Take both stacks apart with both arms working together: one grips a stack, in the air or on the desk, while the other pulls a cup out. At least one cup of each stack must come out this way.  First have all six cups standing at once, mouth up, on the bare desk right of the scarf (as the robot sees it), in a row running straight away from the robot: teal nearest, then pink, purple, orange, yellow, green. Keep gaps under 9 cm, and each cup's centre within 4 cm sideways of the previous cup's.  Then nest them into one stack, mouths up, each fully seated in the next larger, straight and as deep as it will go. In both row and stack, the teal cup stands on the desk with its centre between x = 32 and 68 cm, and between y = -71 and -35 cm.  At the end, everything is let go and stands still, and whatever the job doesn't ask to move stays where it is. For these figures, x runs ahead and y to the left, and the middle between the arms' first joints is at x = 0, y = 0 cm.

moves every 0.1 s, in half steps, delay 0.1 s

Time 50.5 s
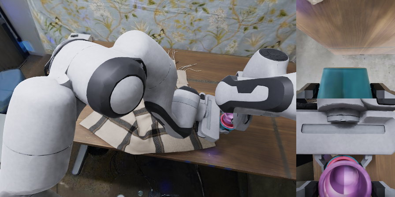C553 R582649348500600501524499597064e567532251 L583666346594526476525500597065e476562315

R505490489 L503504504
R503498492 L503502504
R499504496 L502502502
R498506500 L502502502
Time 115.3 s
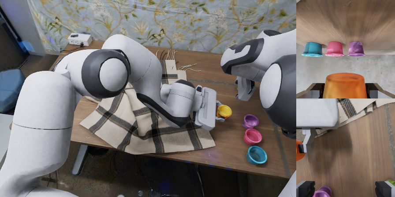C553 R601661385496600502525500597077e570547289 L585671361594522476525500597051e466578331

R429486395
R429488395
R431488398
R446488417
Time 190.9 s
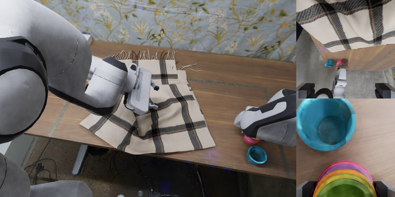C553 R617688344500600500409500542070e591547280 L511646364585553493508500600078e445535287

R500428500
R498396498
R497384494
R496384488
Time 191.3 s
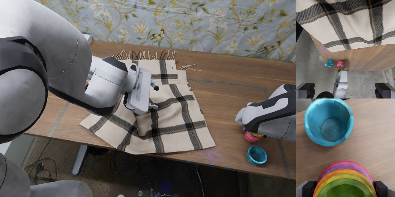C553 R617683346500600499409501542070e589545277 L511646364585553493508500600078e445535287

R492416469
R487450451
R482476428
R477488410
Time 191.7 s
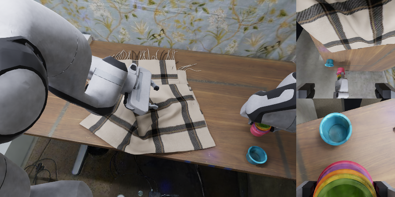C553 R618672345501600499409502542070e583539270 L511646364585553493508500600078e445535287

R476490402
R479484406505498503500
R481482422506498501500
R482480432506498499500
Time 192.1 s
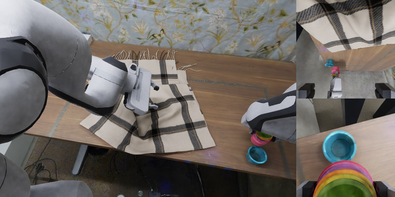C553 R616673334499600497409500542070e580537266 L511646364585553493508500600078e445535287

R486482439506498499500
R486484443
R489484447
R491484453
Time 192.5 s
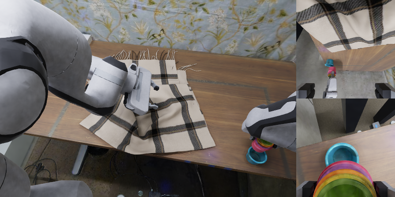C553 R614673328499600497409500542070e577536263 L511646364585553493508500600078e445535287

R493490461
R493496467
R496500470
R496504470
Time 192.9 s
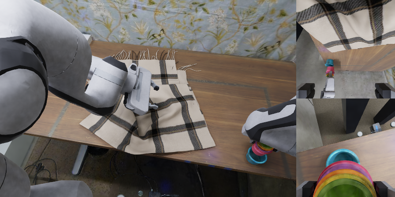C553 R613673325499600498409500542070e576535262 L511646364585553493508500600078e445535287

R498502474
R499500476
R501498480
R501496482
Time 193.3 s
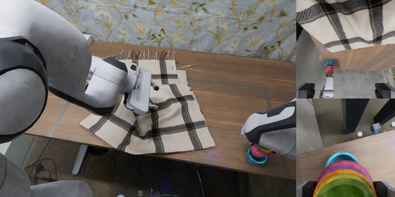C553 R613674324499600498409500542070e576535262 L511646364585553493508500600078e445535287

R501496482
R501496482
R502496484
R498494488
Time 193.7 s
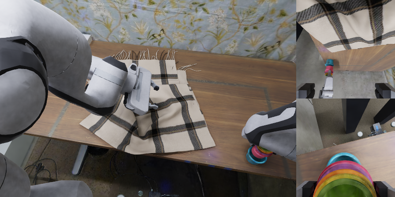C553 R613675323499600499409500542070e576535262 L511646364585553493508500600078e445535287

R497492494
R496490499
R496492501
R498494500
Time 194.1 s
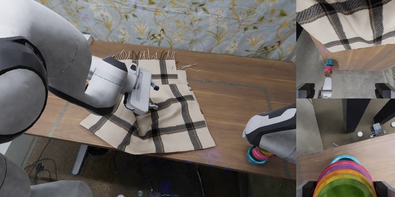C553 R613674322499600500409499542070e575535261 L511646364585553493508500600078e445535287

hold
hold
hold
hold
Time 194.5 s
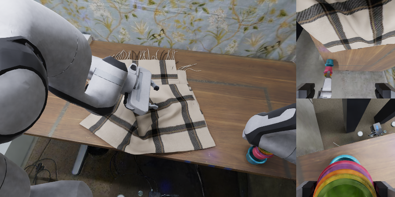C553 R613673322500600500409500541070e574534260 L511646364585553493508500600078e445535287

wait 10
R503518506
R505534509
R505534509
R506544511
